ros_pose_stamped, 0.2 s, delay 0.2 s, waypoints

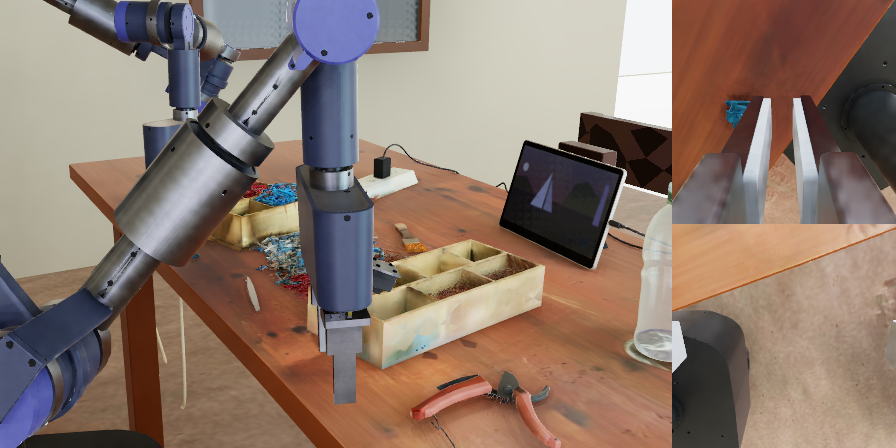R 425 -480 111, 3 1 -100, -2 -100 -1, 90. L 288 91 66, -2 -3 -100, -62 -78 4, 9. Camera 312 -1129 452, 16 94 -30, 99 -17 1
right_pose: {position: {x: 0.4245, y: -0.4795, z: 0.1107}, orientation: {x: -1.000, y: 0.009, z: -0.015, w: 0.003}}
right_gripper: {position: 0.0895}
left_pose: {position: {x: 0.2884, y: 0.0913, z: 0.0656}, orientation: {x: 0.944, y: -0.329, z: -0.004, w: 0.018}}
left_gripper: {position: 0.0093}

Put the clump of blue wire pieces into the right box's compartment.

right_pose: {position: {x: 0.4248, y: -0.4777, z: 0.1107}, orientation: {x: -1.000, y: 0.009, z: -0.015, w: 0.003}}
left_pose: {position: {x: 0.2780, y: 0.1377, z: 0.0676}, orientation: {x: 0.925, y: -0.381, z: -0.003, w: 0.000}}
left_gripper: {position: 0.0094}
